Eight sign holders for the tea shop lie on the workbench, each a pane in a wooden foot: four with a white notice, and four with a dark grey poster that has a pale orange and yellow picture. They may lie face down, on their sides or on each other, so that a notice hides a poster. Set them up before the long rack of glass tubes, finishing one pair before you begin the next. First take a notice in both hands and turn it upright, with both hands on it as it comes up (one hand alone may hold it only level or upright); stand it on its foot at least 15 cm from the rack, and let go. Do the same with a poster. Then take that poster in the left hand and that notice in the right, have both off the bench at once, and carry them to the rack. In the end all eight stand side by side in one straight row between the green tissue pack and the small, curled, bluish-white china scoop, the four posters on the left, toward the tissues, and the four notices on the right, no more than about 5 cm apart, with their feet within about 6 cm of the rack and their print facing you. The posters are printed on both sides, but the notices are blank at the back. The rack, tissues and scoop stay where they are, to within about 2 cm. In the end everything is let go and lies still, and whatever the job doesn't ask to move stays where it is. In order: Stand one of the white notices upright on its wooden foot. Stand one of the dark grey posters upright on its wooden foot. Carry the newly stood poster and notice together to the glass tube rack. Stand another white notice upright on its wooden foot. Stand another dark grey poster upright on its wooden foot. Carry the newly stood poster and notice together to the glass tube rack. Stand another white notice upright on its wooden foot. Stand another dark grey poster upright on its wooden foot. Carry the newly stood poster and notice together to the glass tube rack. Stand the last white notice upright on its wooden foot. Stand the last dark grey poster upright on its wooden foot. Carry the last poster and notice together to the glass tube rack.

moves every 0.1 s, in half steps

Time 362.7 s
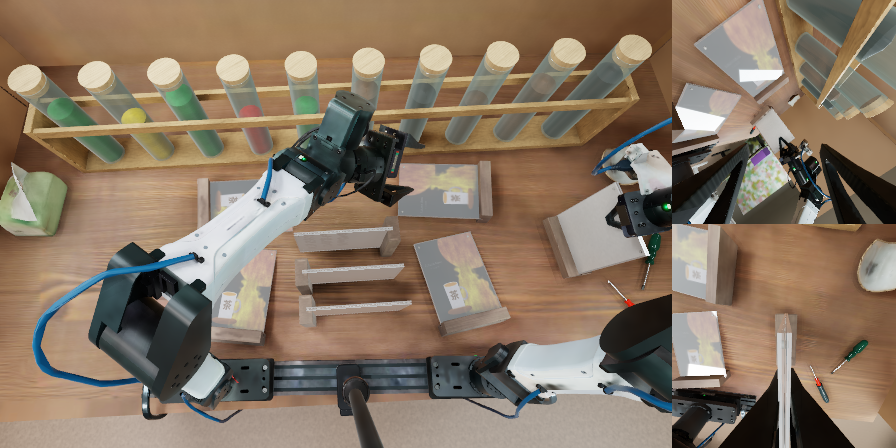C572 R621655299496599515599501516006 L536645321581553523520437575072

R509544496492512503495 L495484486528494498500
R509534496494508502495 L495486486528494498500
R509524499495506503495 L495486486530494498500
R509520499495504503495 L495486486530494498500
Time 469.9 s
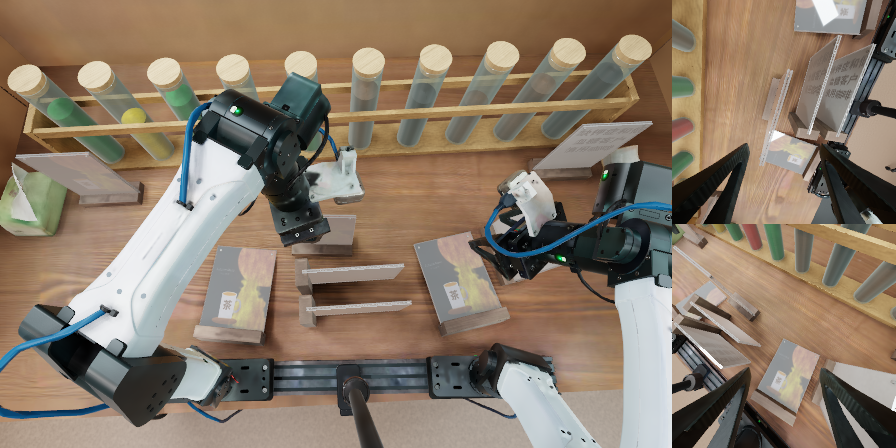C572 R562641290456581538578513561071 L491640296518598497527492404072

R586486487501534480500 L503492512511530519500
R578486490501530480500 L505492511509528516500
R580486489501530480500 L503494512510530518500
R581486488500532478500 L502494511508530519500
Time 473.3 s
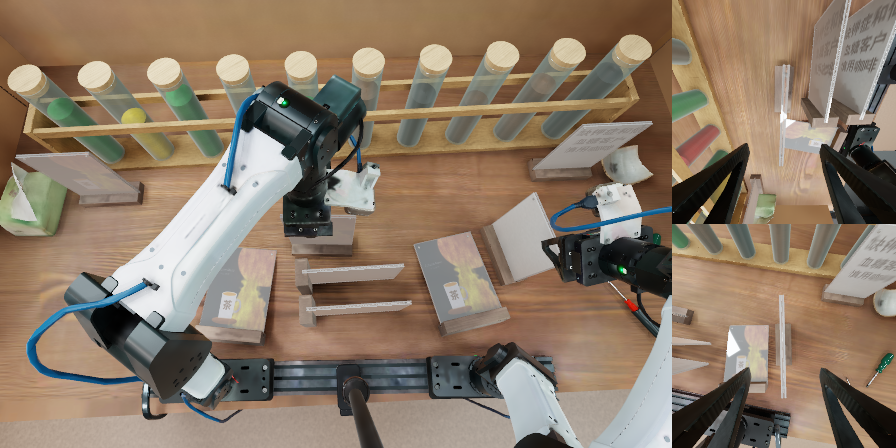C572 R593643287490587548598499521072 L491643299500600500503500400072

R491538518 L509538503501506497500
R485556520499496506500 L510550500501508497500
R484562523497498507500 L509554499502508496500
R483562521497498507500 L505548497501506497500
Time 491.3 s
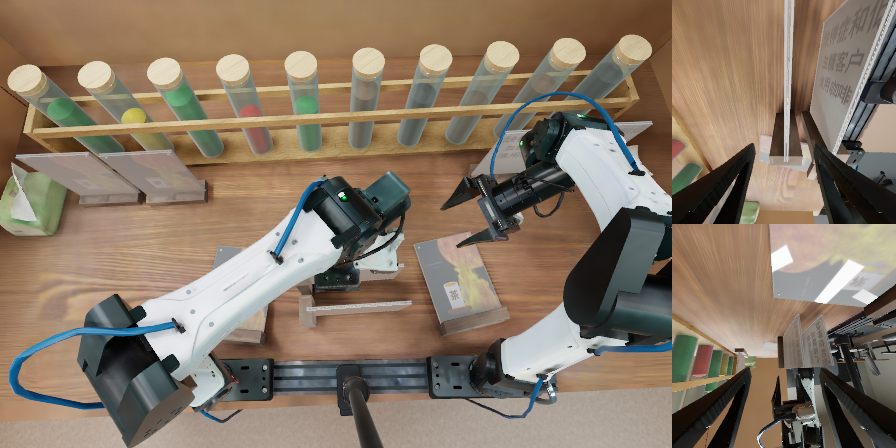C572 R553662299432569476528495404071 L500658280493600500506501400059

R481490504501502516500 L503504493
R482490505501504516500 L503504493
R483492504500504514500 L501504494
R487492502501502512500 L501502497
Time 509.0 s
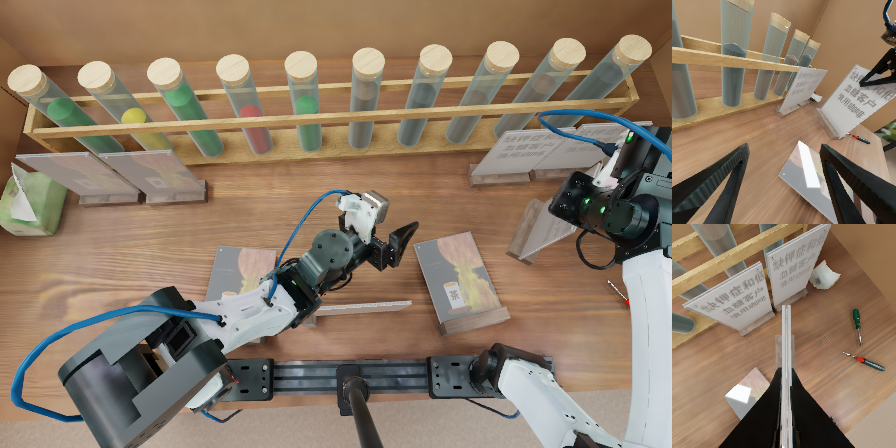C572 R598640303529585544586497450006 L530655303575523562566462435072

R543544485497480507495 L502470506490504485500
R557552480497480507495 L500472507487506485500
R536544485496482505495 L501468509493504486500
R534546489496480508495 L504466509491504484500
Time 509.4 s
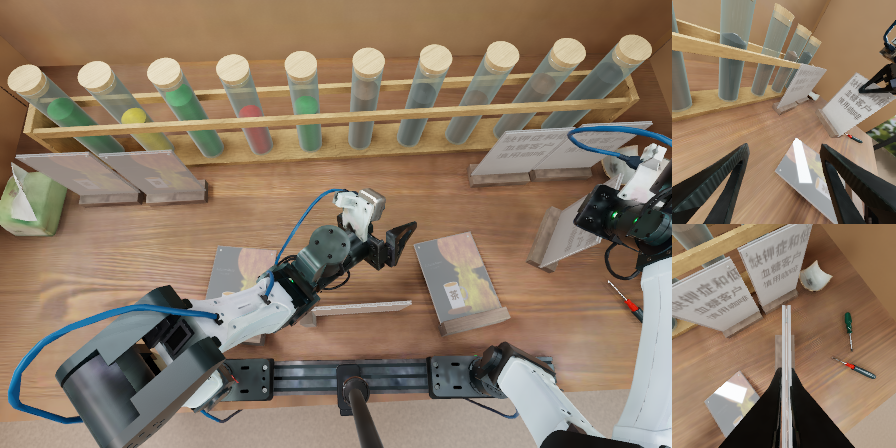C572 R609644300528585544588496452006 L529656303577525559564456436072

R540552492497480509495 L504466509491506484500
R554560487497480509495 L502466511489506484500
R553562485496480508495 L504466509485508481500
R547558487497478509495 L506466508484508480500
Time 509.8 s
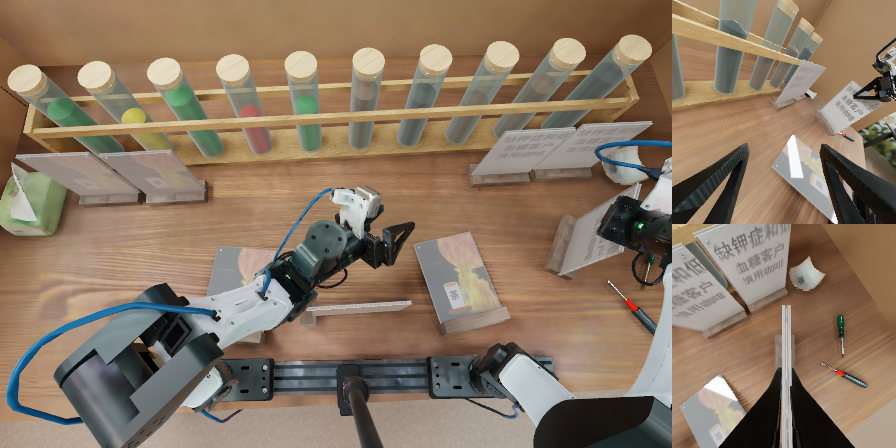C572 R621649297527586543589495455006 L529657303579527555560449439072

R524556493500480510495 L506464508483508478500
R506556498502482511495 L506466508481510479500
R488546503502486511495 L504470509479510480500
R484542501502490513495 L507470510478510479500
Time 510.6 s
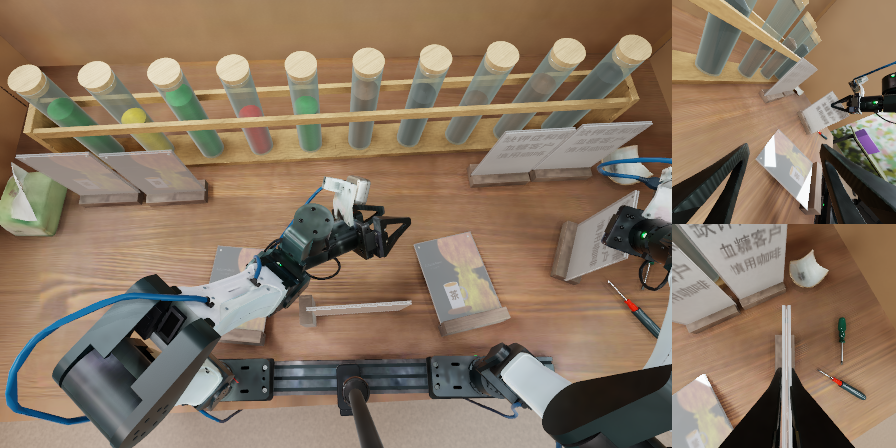C572 R625655297525586544592494461006 L528657303586527543548429448072

R486526500502496511535 L506484508478512481500
R486524500503496512535 L506480508478512481500
R486522497501496512522 L504480509478512481500
R488520496500498510500 L504478509479512480500
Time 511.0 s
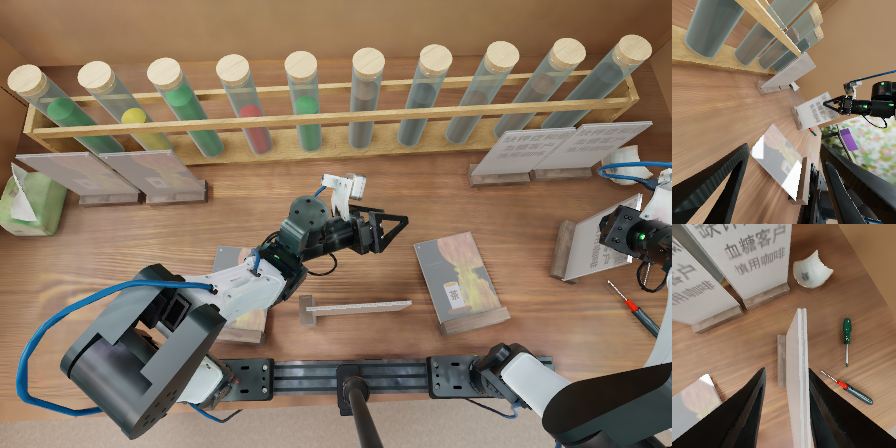C572 R624656297521586546592498462040 L527659303590526536541420455072

R491510494497498507532 L504480509479512480500
R493500490498500504532 L504482509479512480500
R490470478498500501515 L504482509480512482500
R486442466 L502482511480512482500
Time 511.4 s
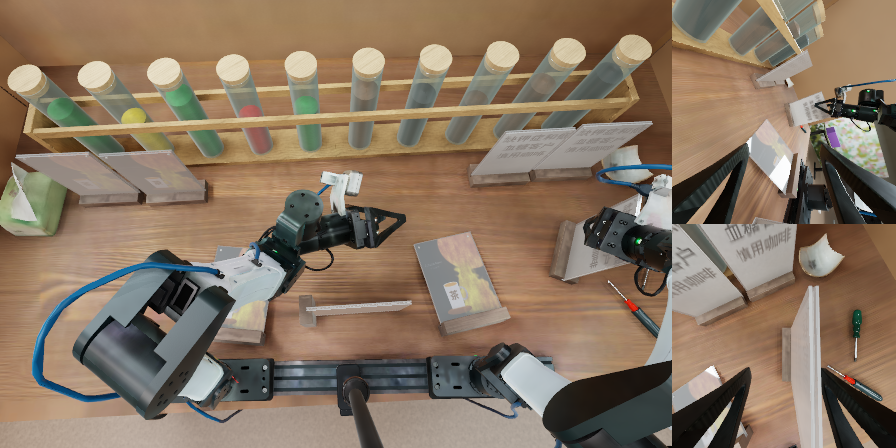C572 R621658294516589543593502462071 L527660303593524529534413463072

R495430475504500495500 L502480511485510486500
R499410477508504490500 L501480509487510487500
R491414465503508493500 L501480509487510487500
R485416457501510494500 L501482512488508486500
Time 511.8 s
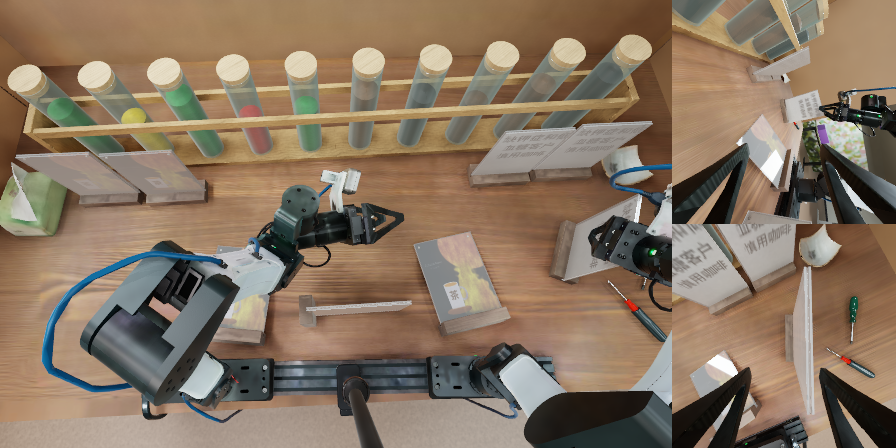C572 R617650287514590541592504460071 L527660303595522523528409469072

R481432450496520498500 L501484512485510486500
R474454440489530502500 L499486513483510485500
R487470456491528501500 L499484513487508487500
R490480454489534502500 L498486511485510486500
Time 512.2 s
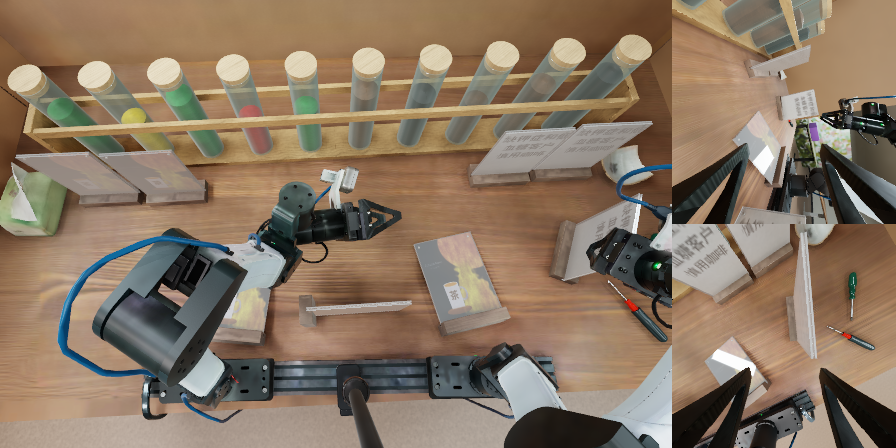C572 R611646279512593534588506452071 L527661303597518519523406475072

R483488444483540507500 L498486511484512484500
R474494433480546509500 L496492512480514485500
R474496433478548507500 L495494511478514486500
R472504434478548510500 L495494511480516485500
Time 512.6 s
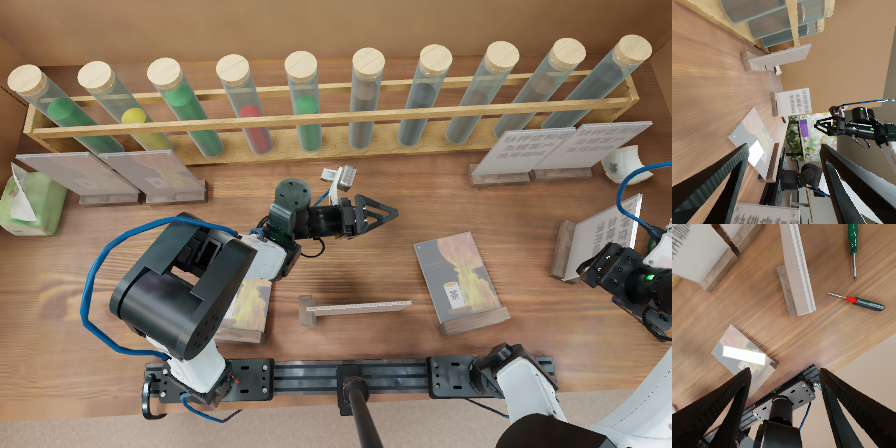C572 R604647270507597521577508437071 L526662304598513512515403482072

R468514435475548513500 L495494511480516485500
R464526440474548515500 L492496510478516486500
R463530446471550515500 L491496508477516487500
R459534455471548515500 L493496507479516490500
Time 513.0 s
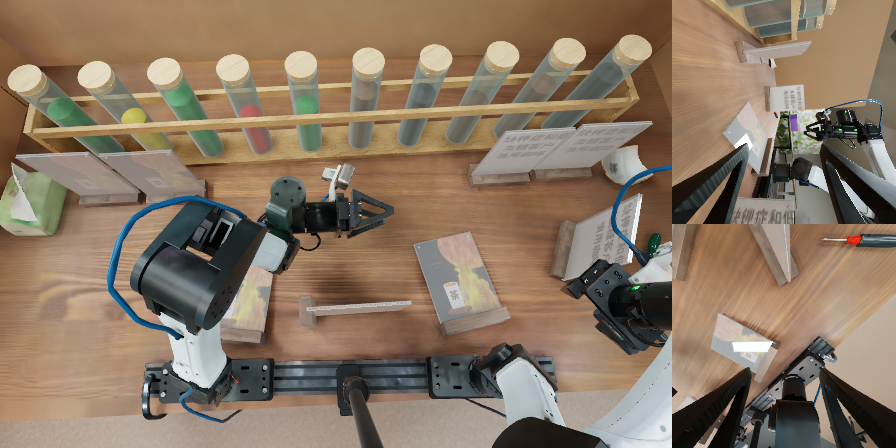C572 R598651261499600507561507421071 L525663305600507505508401491072

R459536465470548516500 L496496508482514491500
R456544479470546516500 L496492508487510492500
R454550490468546517500 L494494509488508493500
R453558503466546518500 L495492511492506496500
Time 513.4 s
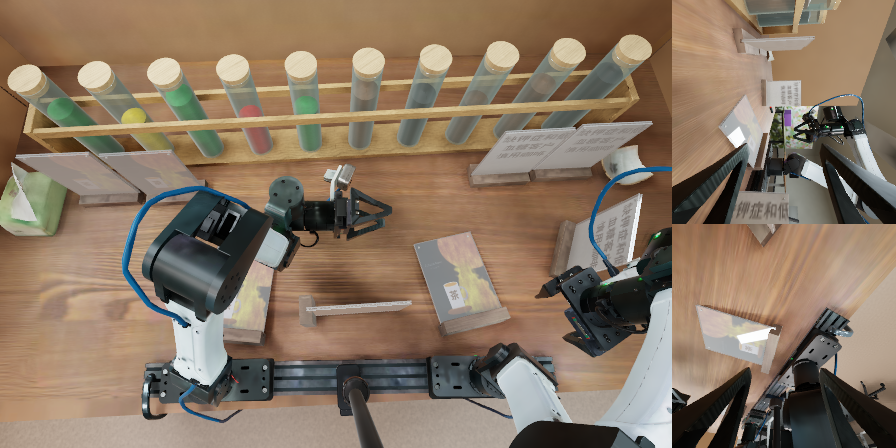C572 R589659259486599493544500410071 L525664305600504500504400497072

R457556512468544517500 L496492512495504496500
R469542514476536511500 L496490512
R474534511483530507500 L496490512
R477532509486524505500 L496490512
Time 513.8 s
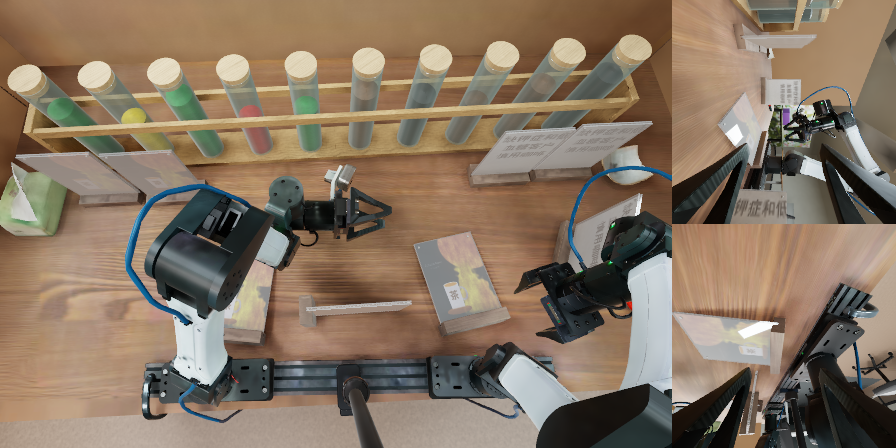C572 R584667261476596484531492405071 L525664305600504499504400499072

R476534504486520505500 L495490513
R478528503488516503500 L497492509
R482522502489514502500 L499496506
R487518499493510500500
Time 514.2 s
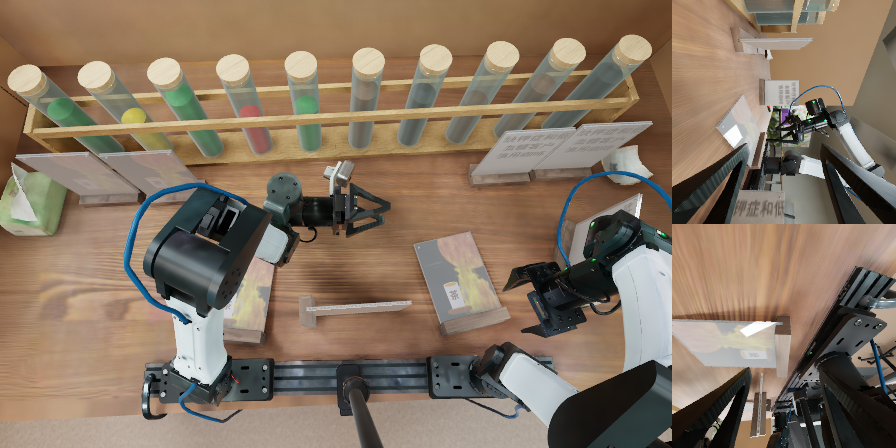C572 R581672262472594482524489404071 L525663306600503498503400499072

R492518496494506499500
R494516495494504499500
R494516495
R494516495
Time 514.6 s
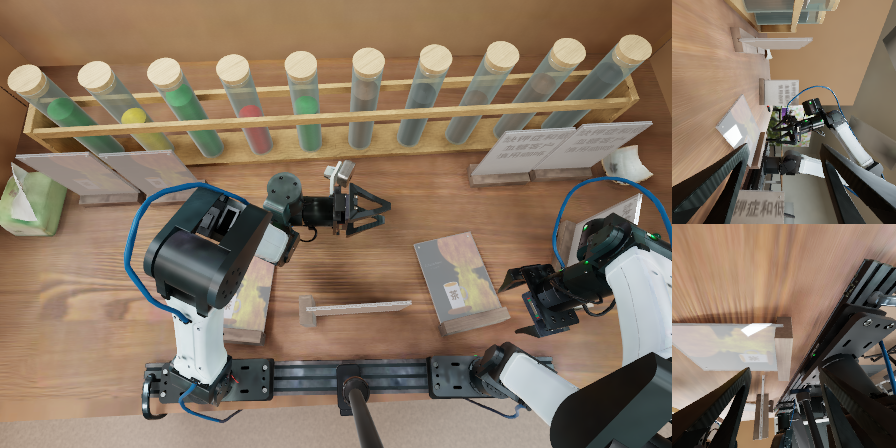C572 R580675262471594482522488403071 L525663306600503498503400499072

R495510493
R497506495
R499502496
hold
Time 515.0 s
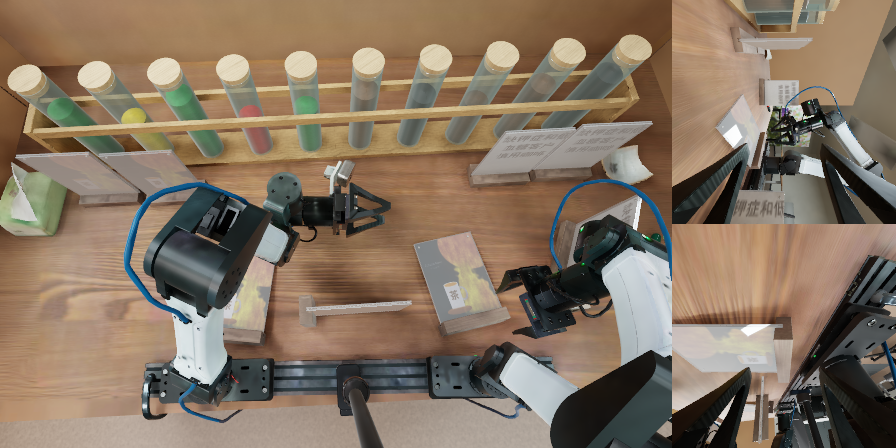C572 R580676262471594482522488403071 L525663306600503498503400499072

hold
R499504496 L488504503497502499500
R498508497 L477508506493504497500
R492524496 L488508503492504498500
R488538493499500498500 L507508495491504501500
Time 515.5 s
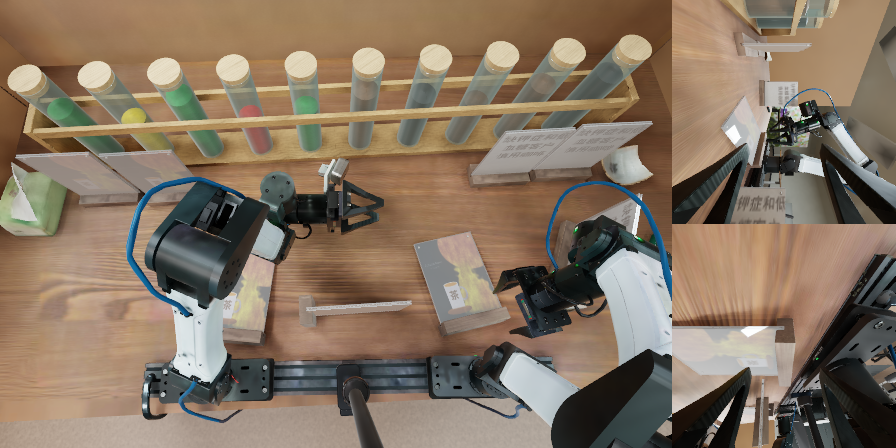C572 R579678262472594482522488403071 L522664308600501499501400500072

R483546490 L512502492496504501500
R480548489498500501500 L510500493
R483538490 L509502492
R484530491 L509502492
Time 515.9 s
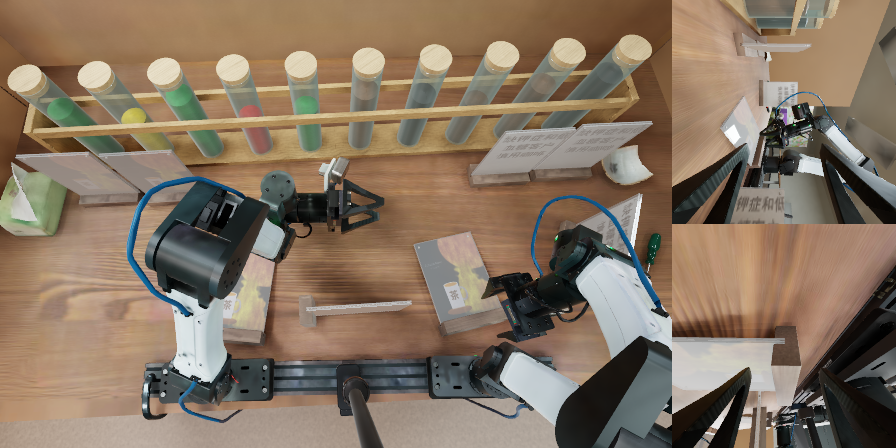C572 R577686260472594482523488403071 L522664308600501499501400500072

R491518497 L509504492
R493510497 L509504492
R496504498 L507502493
L505502497
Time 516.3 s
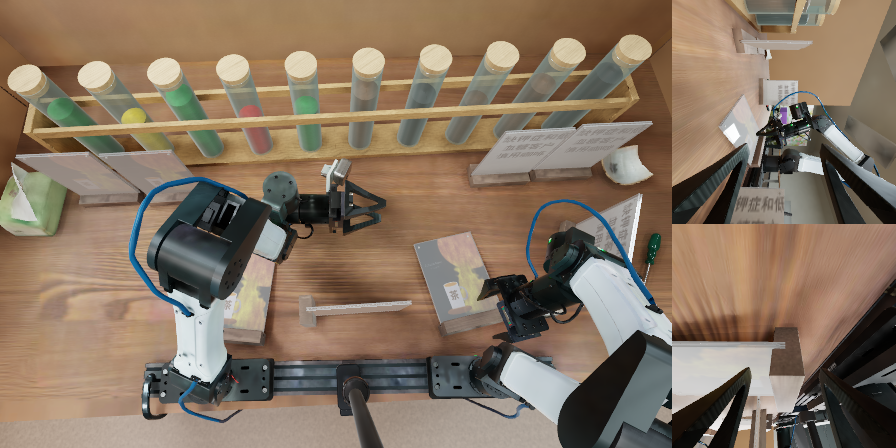C572 R576688260471594481523488403071 L523664307600501497501400501072

hold
hold
R500500500499500498460
R500500500502500499460
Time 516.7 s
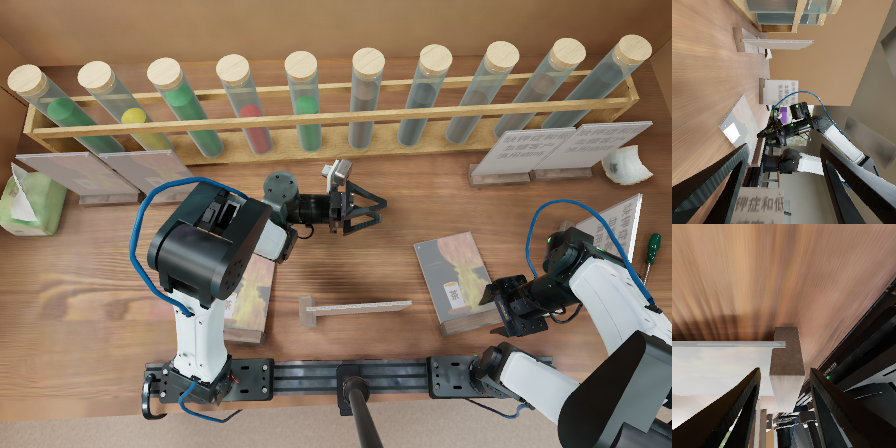C572 R575688260471594481523488403042 L523664307600501497501400501072

R502500499500500500460
R502500499500500500468
R503500501502500499478
R503500501502500499478
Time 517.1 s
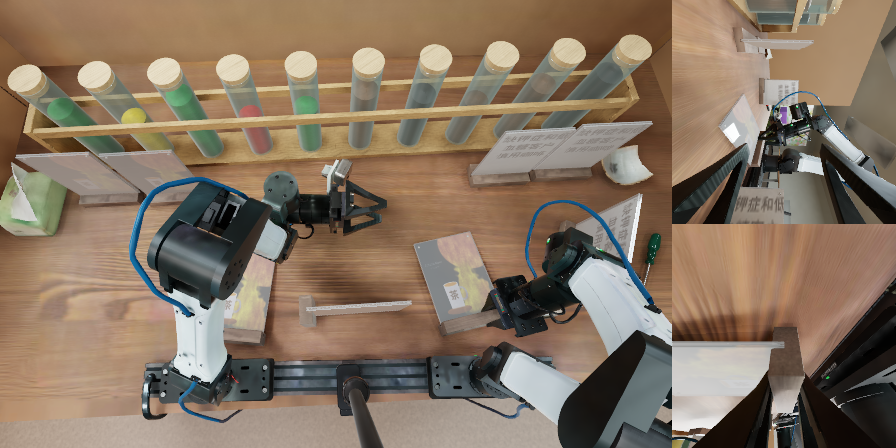C572 R575688260471594481523488403023 L523664307600501497502400501072

R503500501502500499478
R501496502
R501494502
R502482506
R502472511
R501444523
R504422541508498497490
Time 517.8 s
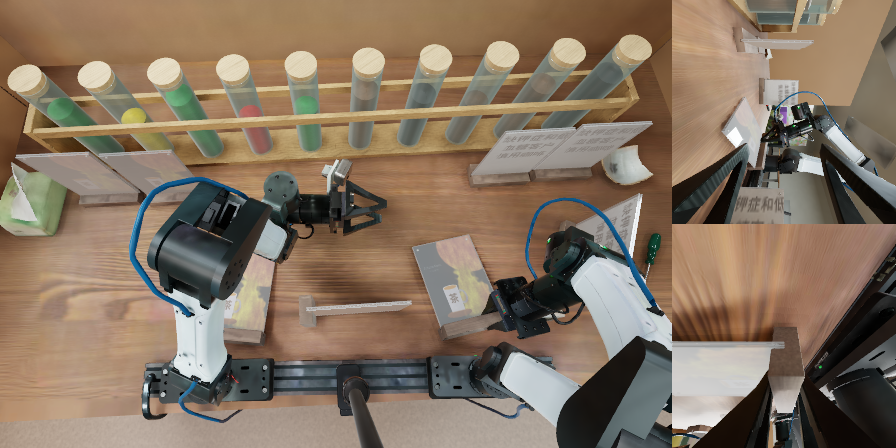C572 R574684259470593477523484404023 L523664307600501497502400501072

R507432546511498495490
R496440558515494497490
R481440564514488500490
R475434573517484503490
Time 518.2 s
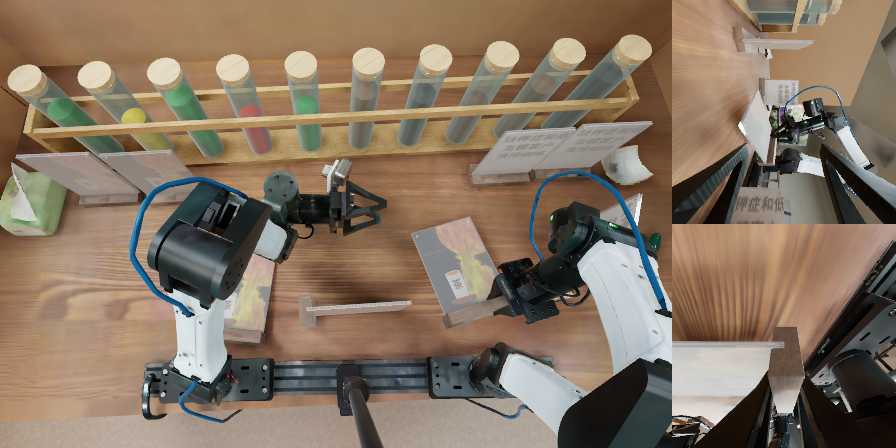C572 R574675266474595480529488405023 L523664307600501497502400501072

R479450558513492505490
R479456551510494508490
R476458546507494507490
R475456549511494505490
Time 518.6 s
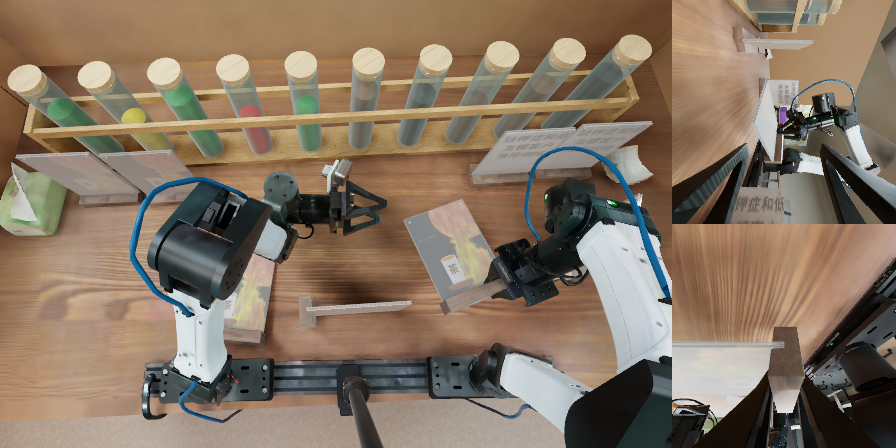C572 R571669272474595482535492407023 L523664307600501497502400501072

R476458546511496505490
R479462536509498506490
R482468534507498507490
R486474526506500505490
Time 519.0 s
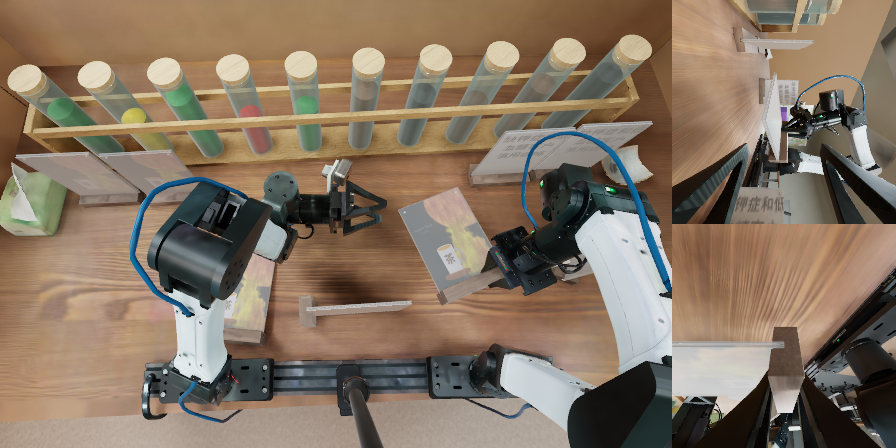C572 R569666276474595483537494407023 L523664307600501497502400501072

R485476525506500505490
R485474525506500505490
R485472527506498505490
R483472529506498505490
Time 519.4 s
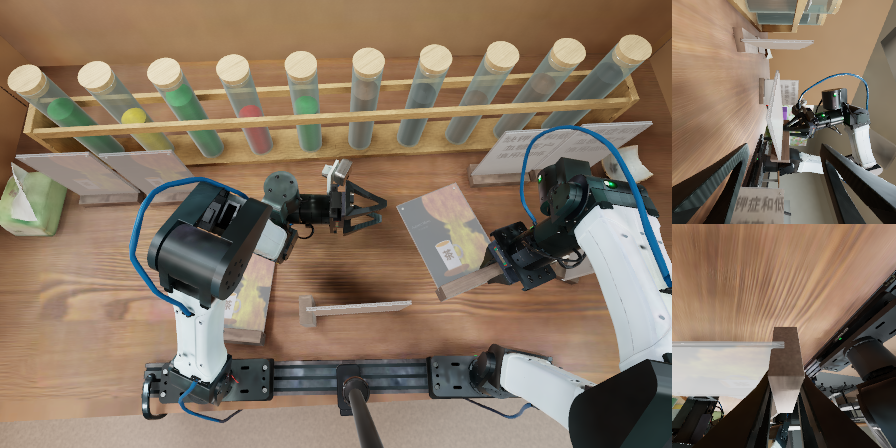C572 R568665278474595484538494408023 L523664307600501497502400501072

R485472527506498505490
R486476522506500505490
R489480520506500505490
R490482517506500505490
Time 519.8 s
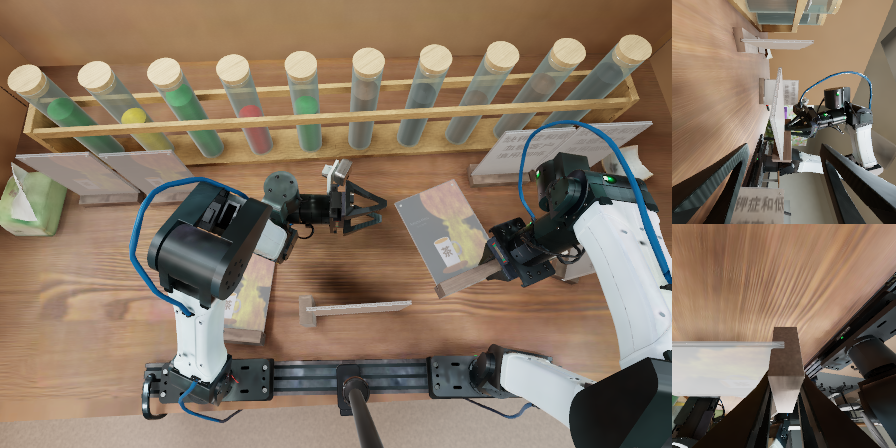C572 R568664279474595484539495408023 L523664307600501497502400501072

R490482517506500505490
R490482517506500505490
R490482517506500505490
R492486513505500504490
R495492506
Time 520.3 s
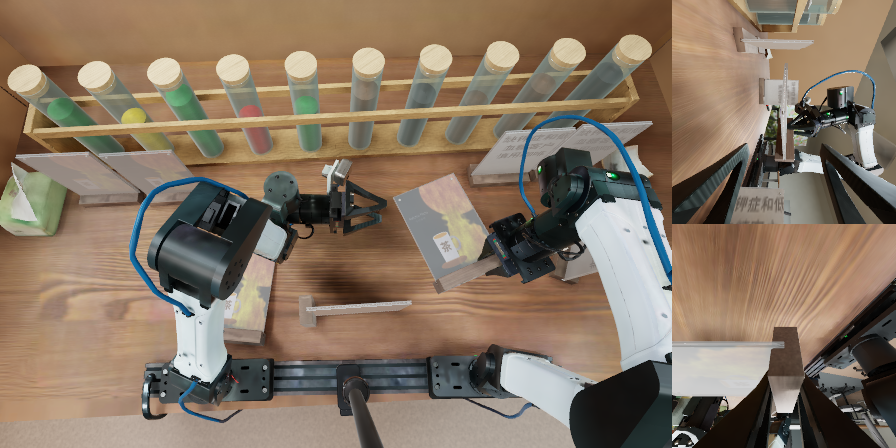C572 R567662281473595486539498408023 L523664307600501497502400501072

R497496502
hold
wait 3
L504500499
L509500499
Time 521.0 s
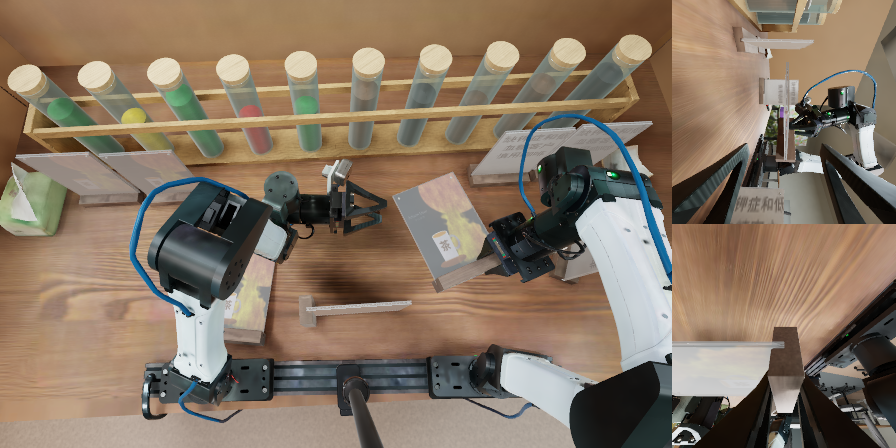C572 R566661281472595487539498408023 L524664307600501497502400501072

L529498500
L544498501
L554498504501496497500
L549498508501494497500
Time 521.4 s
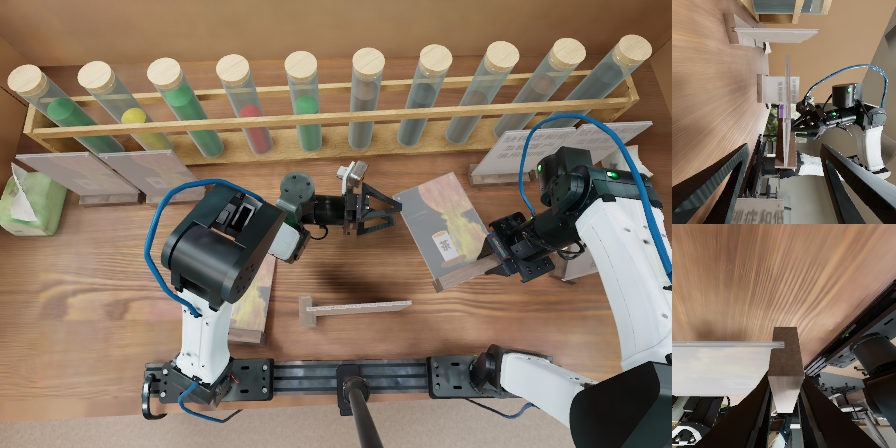C572 R566661281472595487539498408023 L531664306600501494501400501072

L541498511499492498500
L531494513501492497500
L525494512501494497500
L520498511499494498500
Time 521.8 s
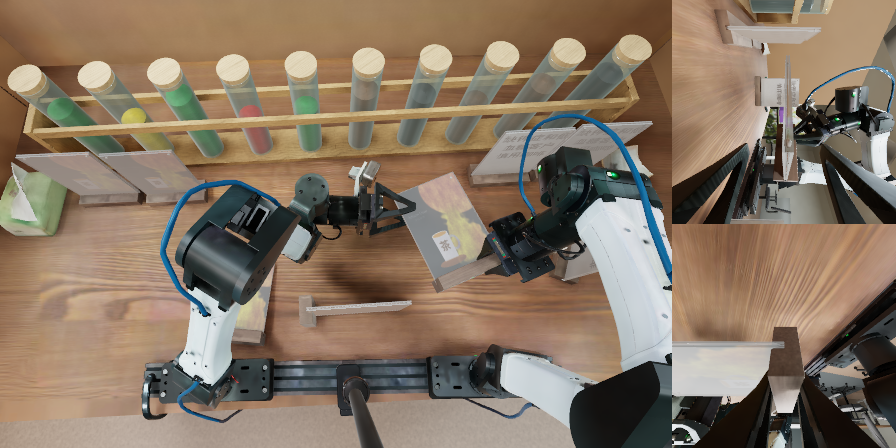C572 R566661281472595487539498408023 L537664306600501495501400501072

L518498509
L517498508
L515498507
L513498508
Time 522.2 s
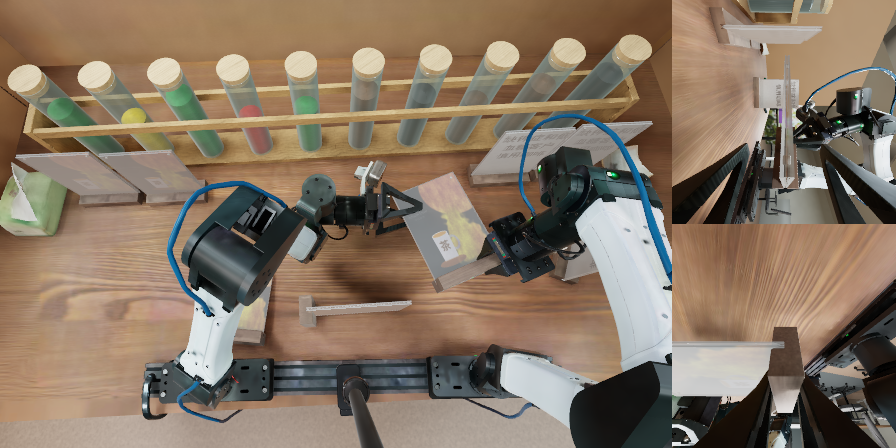C572 R566661281472595487539498408023 L539664306600500496500400501072

L513498508
L510500508
L506500505
L502500506500496500460
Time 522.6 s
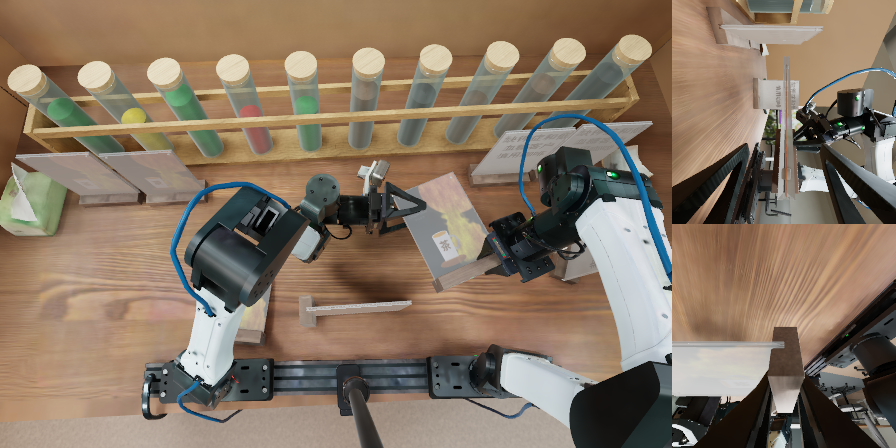C572 R566661281472595487539498408023 L541664306600500496500400501062

L500500507500496500460
L501500504500496500460
L501500504500498500467
L501500504500498500479
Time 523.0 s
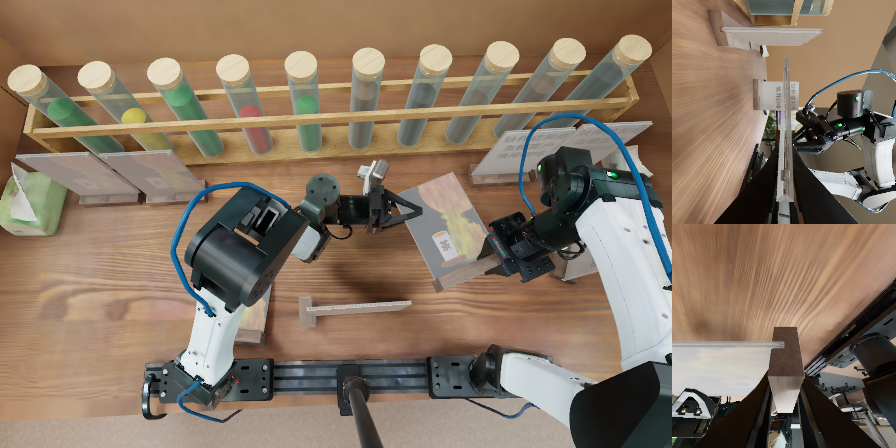C572 R566661281472595487539498408023 L541664307600500497500400501006

L499500503500498500495
L499500503500498500495
L499500503500498500495
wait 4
R497498499504500502490 L498492504506500501495
R496496501509500503490 L497484502509500503495
R490492500523502509490 L492462503525500507495
R484486501535502512490 L487440502538500510495
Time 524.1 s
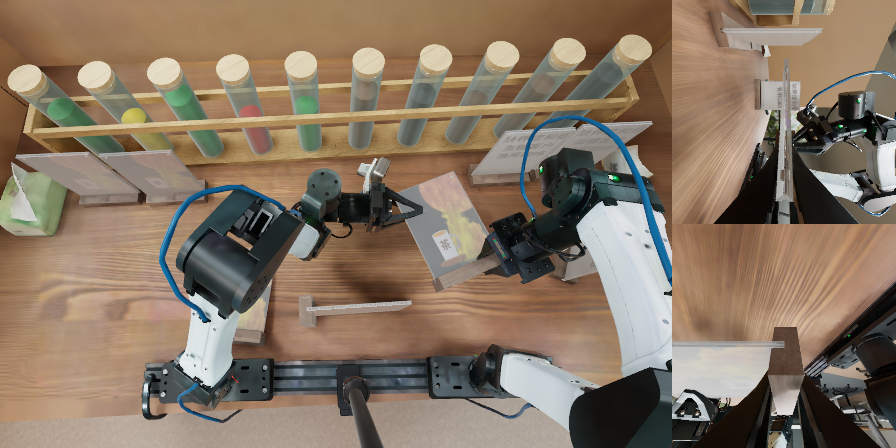C572 R566661281471595491538503407023 L541661307600504496504400498006

R477482499546502517490 L482424502551502511495
R473482504548502520490 L479420502558502511495
R470482506549500522490 L481420501560502510495
R468482510549498522490 L480418499563502510495
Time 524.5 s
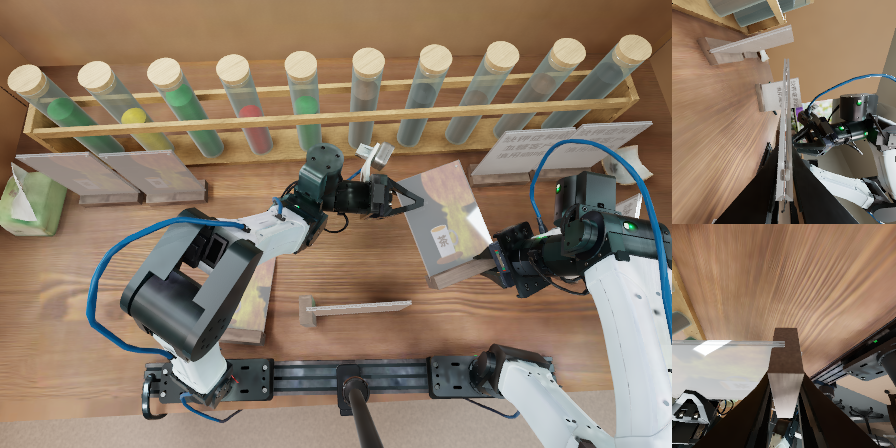C572 R563658281465592514534527410023 L538651307599514496513404476006

R466480514552498523490 L482418498563504510495
R465478517552498523490 L482416498564504509495
R466476518552498523490 L484416494564506509495
R465476519552498523490 L484418491563506510495
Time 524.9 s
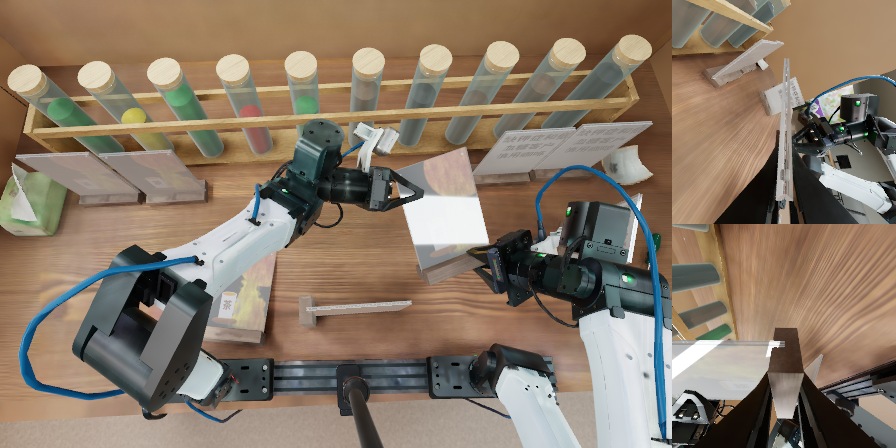C572 R559656284458582538529553420023 L536639306597524500521415452006

R464474522552498523490 L486418490564506512495
R464472522552498523490 L487420487563506510495
R466470521549498522490 L487422485561508511495
R465470519547498523490 L488428482560508513495
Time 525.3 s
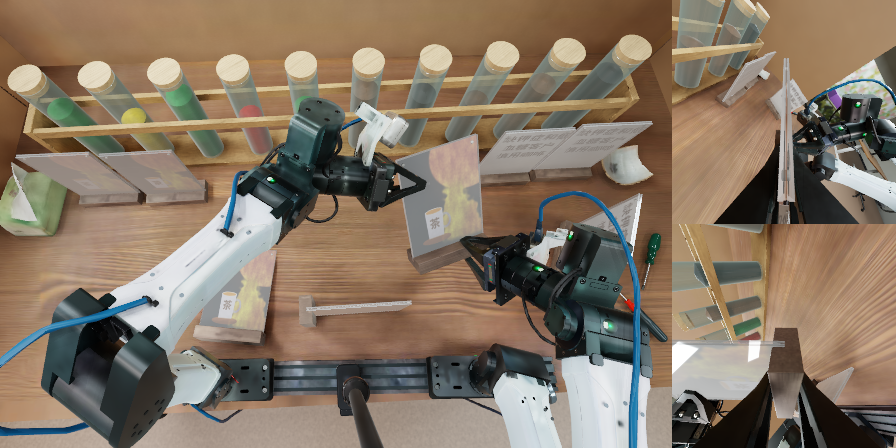C572 R555652288452563560522576439023 L534627305595531505526434430006

R463468520546498522490 L488428482560506513495
R463468520545500523490 L488432479558506514495
R463466520545500523490 L488434479556506515495
R464466522542500522490 L490438478556508515495
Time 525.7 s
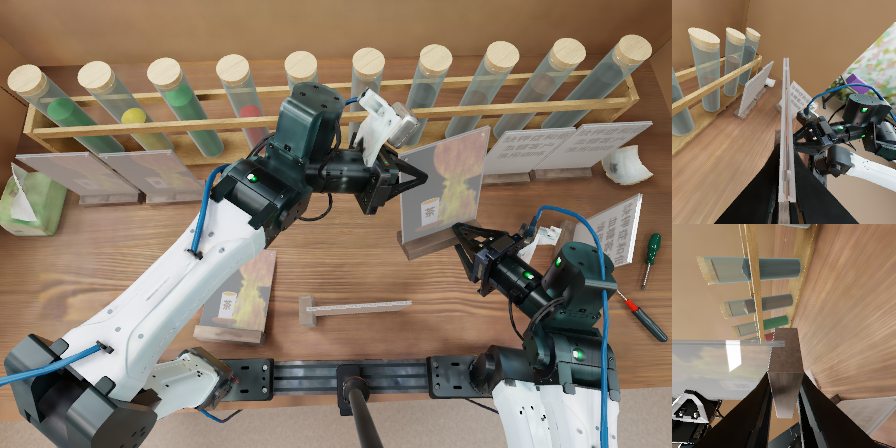C572 R550647293448540575514591462023 L531617303592537513529458414006

R465464524541500521490 L490442478555508516495
R468464524542500519490 L491444477555508516495
R471464522540500519490 L493450476552508515495
R474466518536502517490 L494456477549508515495
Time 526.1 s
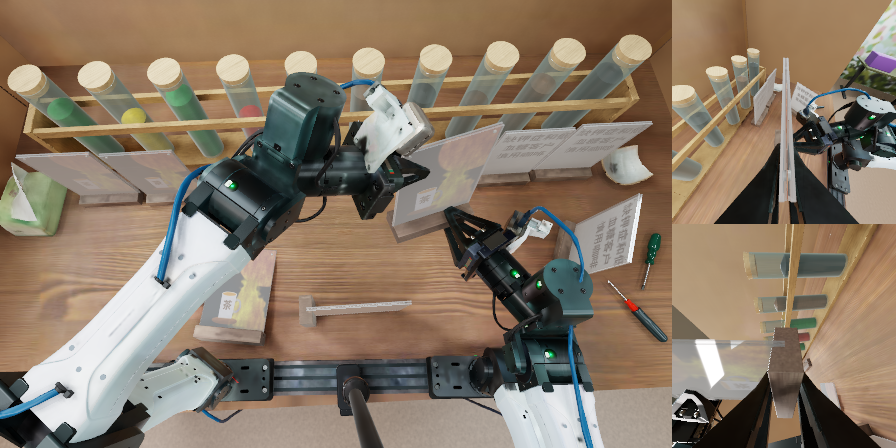C572 R545640299446515583505599486023 L530607301589541522531483406006

R479474512526500514490 L496470483538506513495
R484482509518500509490 L498480487528506510495
R492494503509500506490 L502492489519508506495
R494496499505498504490 L503498491515508504495
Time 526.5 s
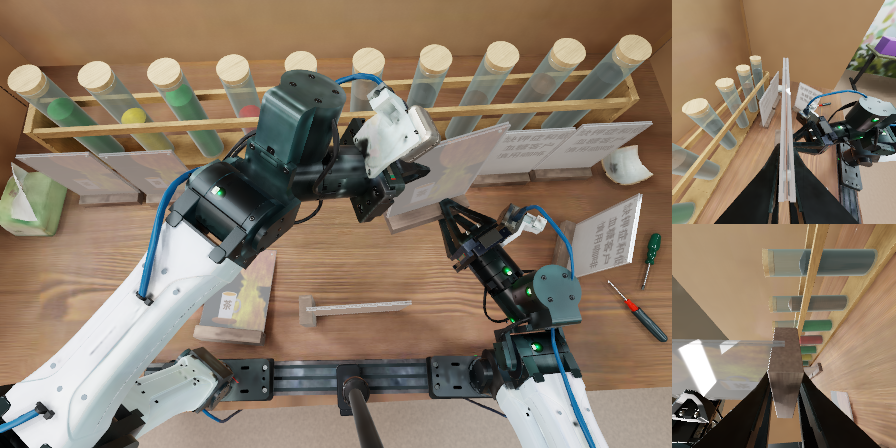C572 R543638301446505584501600495023 L529604300587542525531493405006

R498498497504498502530 L505500489512508504495
R497496495504498502530 L505500489512508504495
R497496495504498502523 L503498491511508502495
L502486492509506496495
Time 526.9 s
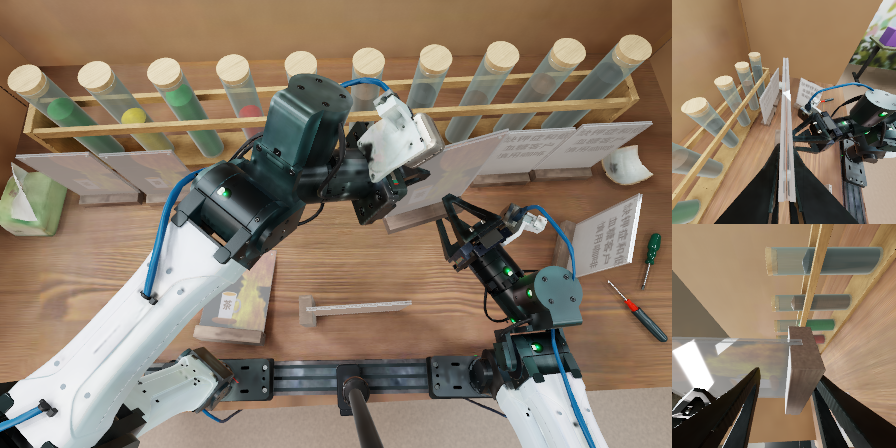C572 R543637300445503584501600496052 L529606299586544526530497405006

R499504498 L500486493507504495495
R499506498 L500488493505504497495
R499508498 L498490494
R499508498 L498492494
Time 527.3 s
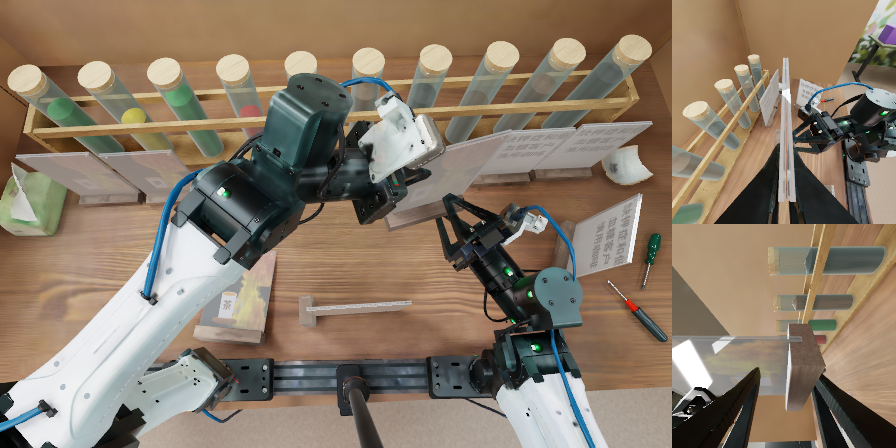C572 R543636300445502584500600498052 L529605299586543526529499404006

R499508498 L498492494
R499508498 L498492494
R500506500 L499490496
R503504501 L499490496
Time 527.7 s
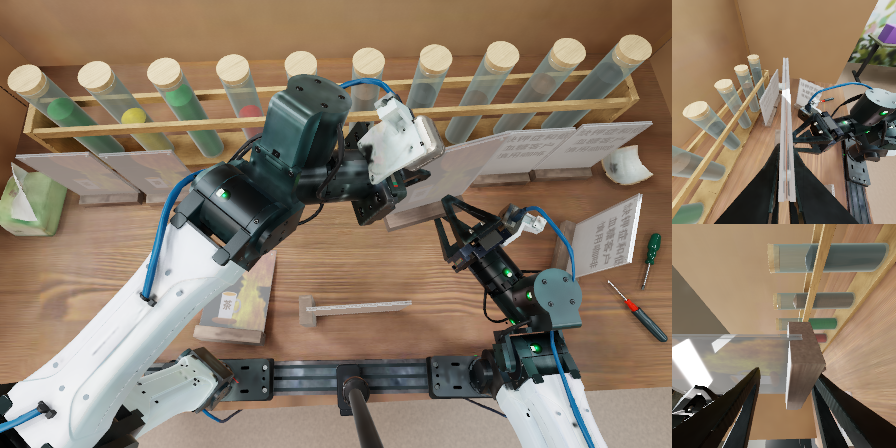C572 R542636300444502583500600498052 L529605299586543526529500404006

R503506501 L501492497
R504506502 L501492497
R504504502 L501494497
R504504502 L501494497
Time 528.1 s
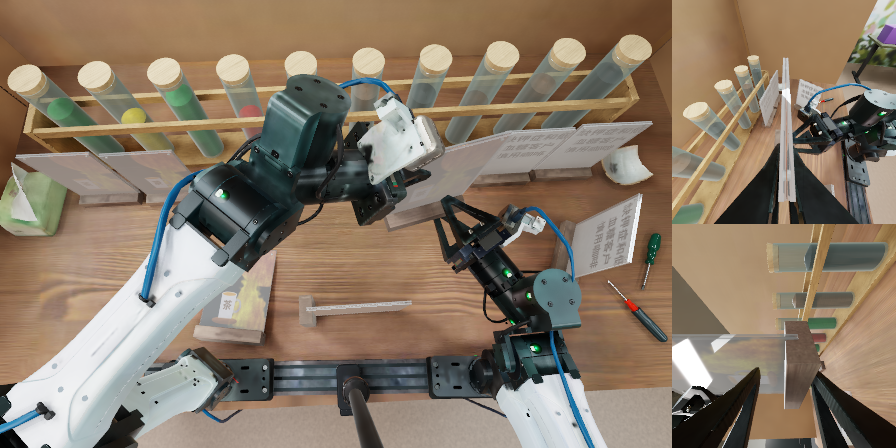C572 R542636300444502583500600498052 L529605299587543525528500404006

R504502502 L501496497
R502502503
hold
hold
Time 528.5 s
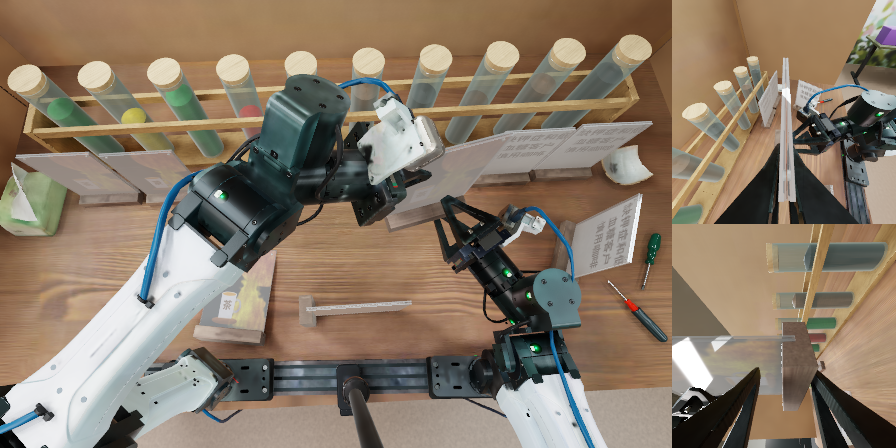C572 R542637300444502583500600497052 L529604298587543525528499404006

hold
hold
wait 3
R506498491
R512498482
